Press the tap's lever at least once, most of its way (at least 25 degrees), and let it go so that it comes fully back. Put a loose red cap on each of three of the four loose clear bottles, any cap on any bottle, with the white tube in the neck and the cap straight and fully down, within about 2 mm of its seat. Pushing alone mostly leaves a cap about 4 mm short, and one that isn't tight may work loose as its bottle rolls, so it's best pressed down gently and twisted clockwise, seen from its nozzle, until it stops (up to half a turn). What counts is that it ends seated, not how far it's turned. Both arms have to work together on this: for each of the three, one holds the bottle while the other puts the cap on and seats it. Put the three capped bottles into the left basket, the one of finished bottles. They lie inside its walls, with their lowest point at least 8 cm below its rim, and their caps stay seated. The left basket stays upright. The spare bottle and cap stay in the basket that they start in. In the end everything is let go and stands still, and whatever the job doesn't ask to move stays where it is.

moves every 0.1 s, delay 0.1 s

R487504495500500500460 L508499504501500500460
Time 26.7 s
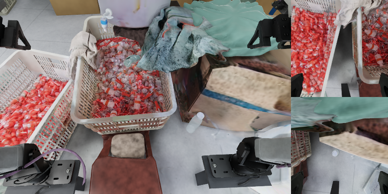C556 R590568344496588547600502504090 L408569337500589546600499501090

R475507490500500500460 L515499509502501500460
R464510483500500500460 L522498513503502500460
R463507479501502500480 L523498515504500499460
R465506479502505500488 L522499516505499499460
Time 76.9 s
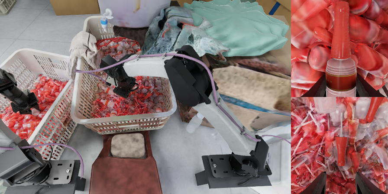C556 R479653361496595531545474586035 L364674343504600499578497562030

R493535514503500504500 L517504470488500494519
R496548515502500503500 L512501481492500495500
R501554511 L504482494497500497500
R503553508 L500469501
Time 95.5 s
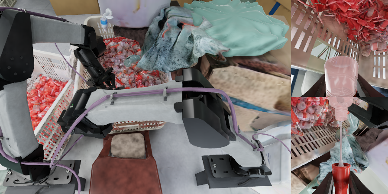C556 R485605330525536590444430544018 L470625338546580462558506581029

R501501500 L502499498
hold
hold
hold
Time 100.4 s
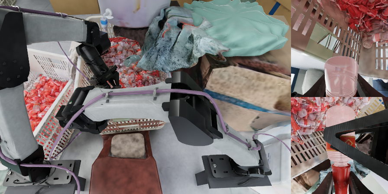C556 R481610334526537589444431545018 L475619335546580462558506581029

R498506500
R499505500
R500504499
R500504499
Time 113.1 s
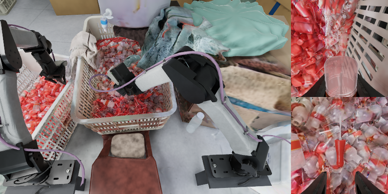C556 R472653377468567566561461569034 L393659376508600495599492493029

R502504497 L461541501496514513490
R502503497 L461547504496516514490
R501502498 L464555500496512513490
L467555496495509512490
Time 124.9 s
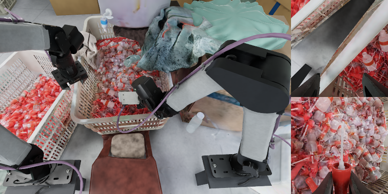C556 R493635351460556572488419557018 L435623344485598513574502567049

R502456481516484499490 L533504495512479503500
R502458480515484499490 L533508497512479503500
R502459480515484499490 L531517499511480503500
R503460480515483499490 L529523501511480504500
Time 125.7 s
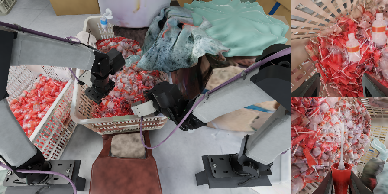C556 R505627340453551572462414535018 L457638341476596517549496587049

R497470488509491504490 L515516515512488501500
R493473491507492506490 L513511516512491500500
R490475494506494507490 L510507516511493500500
R489476495504495507490 L507507514509495501500
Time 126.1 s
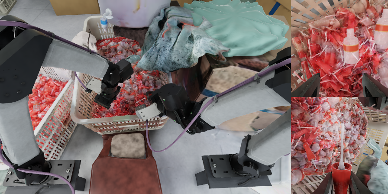C556 R506626339451549572458414530018 L460645342474595520538491592049

R489476495504495508490 L506506512508497502500
R490477495504495508490 L505504511507498502500
R490477495504496508490 L505502510506499502500
R491479497503497507490 L505501510506499502500
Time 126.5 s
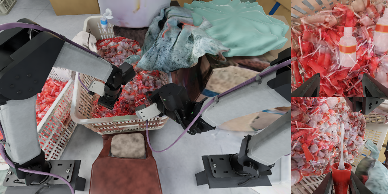C556 R505623338448547571460413528018 L462649344474594521535489593049

R494486498502498504490 L505501509506499502500
R497494499 L504502508506499503500
L503500507505500503500
L502497507505501503500
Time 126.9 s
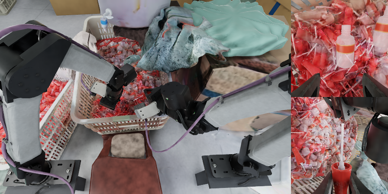C556 R504620337445543571463411526018 L463652345473594521533488594049

L502494506505501502500
L502493506505501502500
L501493505504501503500
L501493505504502503500
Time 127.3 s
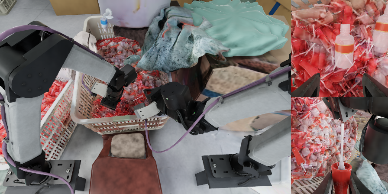C556 R504620337445543571463411526018 L463652346473594522532487594049

L501494504503502502500
L499495502502501502500
L499496502
L500497501
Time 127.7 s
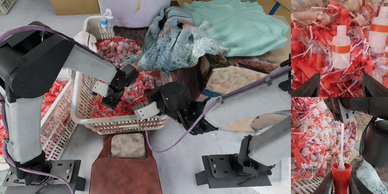C556 R504620337445543571463411526018 L463651346471593525533485593049

L501497500
L501498500
L500498500
hold
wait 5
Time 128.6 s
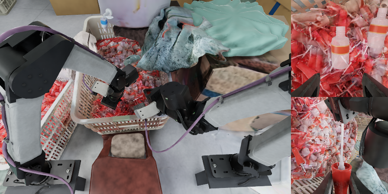C556 R504620337445544571462411526018 L463651347471592525534485593049

hold
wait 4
L496513502500501501500
L493523504501501503500
L492525505501501503500
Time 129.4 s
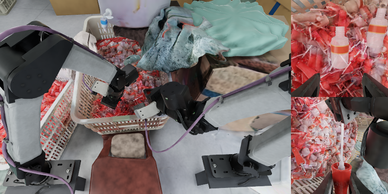C556 R504620337445544571462411526018 L464651347472592527534483592049

L488531504500500504500
L485533502499500505500
L485532503500500505500
L486529502500500504500
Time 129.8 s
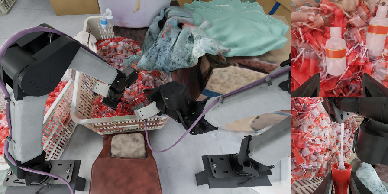C556 R504620337445544571462411526018 L462656349471592528535483592049

L487525501500500504500
L488522500499500503500
L488522500499500503500
L488523499499500503500
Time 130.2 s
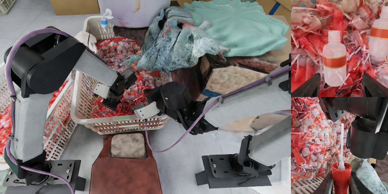C556 R504620337445544571462411526018 L461659351471591529535482592049

L487523498499500503500
L487523497498500504500
L488520497498500504500
L489518496498500503500
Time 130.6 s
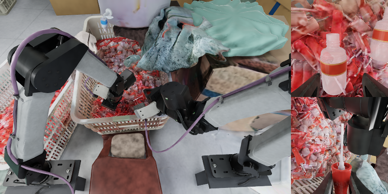C556 R504620337445544571462411526018 L460662351471591528535483592049

L491515497499500503500
L491514497499499503500
L491514496499499503500
L491514496498499503500
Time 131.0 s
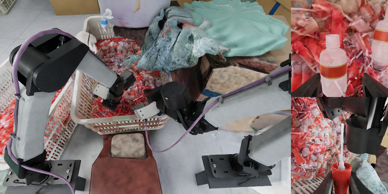C556 R504620337445544571462411526018 L460663352471591529536482592049

L491512495498499503500
L493508496
L497503498
hold
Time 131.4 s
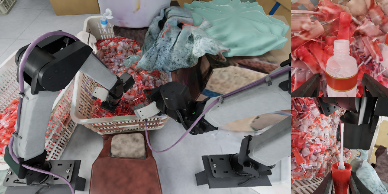C556 R504620337445544571462411526018 L458665350468591527535485592049

hold
L500501500500500500460
L499501500500500500460
L500501499500500500468
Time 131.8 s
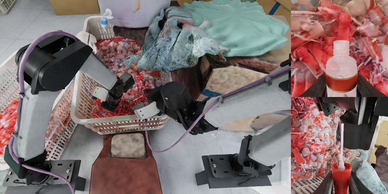C556 R504620337445544571462411526018 L458666351468591528535484592029

L500501499500500500471
L500500499500500500472
L500500499500500500472
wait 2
L504488495
L508477492
L509470490500507499490
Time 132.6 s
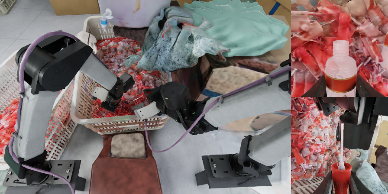C556 R504620337445544571462411526018 L458665350468591528535484592029

L510466490500513498490
L511466494502520496490
L513469498503525495490
L515473500504528494490
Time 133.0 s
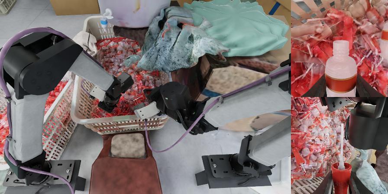C556 R504620337445544571462411526018 L457658346470590531547486587029

L519474503504530492490
L521475505505531491490
L522474506506531491490
L521475506507531491490
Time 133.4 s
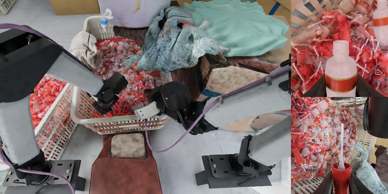C556 R504620337445544571462411526018 L457654342482591537569484571029

L519475507507531490490
L518475507508531490490
L518474507508531490490
R490494500503497498490 L520473507509532490490
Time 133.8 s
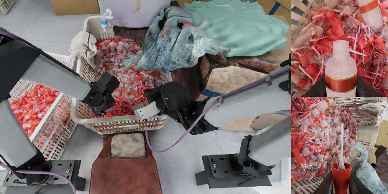C556 R504620337445544571462411526018 L457651340496591541584481550029

R480488500505493495490 L520473507509532490490
R468484500509490491490 L519474506510532490490
R463487499511488486490 L518474505510531490490
R472497498509490486490 L519476506509525491490
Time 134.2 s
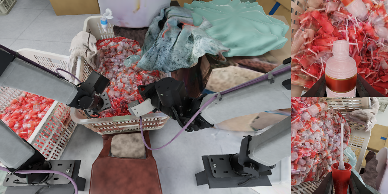C556 R494612338440539570459410515018 L457648338511590542593476526029

R473502500509490483490 L519475506510525490490
R471503504511490481490 L519474505510526490490
R474503504510492483490 L516476505509522491490
R475500506509493486490 L516475505510525491490
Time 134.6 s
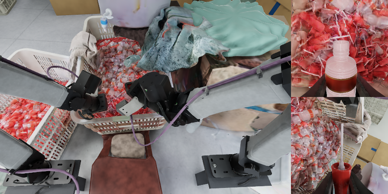C556 R483610339438540567447415502018 L457646336522588541596473508029

R479500509508495486490 L517474503511527490490
R487503509506497489490 L514473499512530489490
R495505505504499491490 L515471498512532489490
R503509501502500493490 L517470498513534489490
